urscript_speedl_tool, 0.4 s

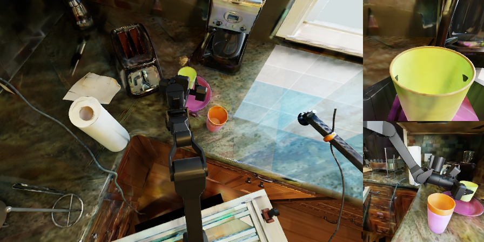R 21 677 480, 23 22 95, 97 0 -23, 68. Camera 758, 0 92 39, 100 0 0

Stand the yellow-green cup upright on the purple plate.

speedl(in_tool([-0.005, 0.004, 0.007, -0.02, 0.02, 0.02]), a=5)
rq_move(66)
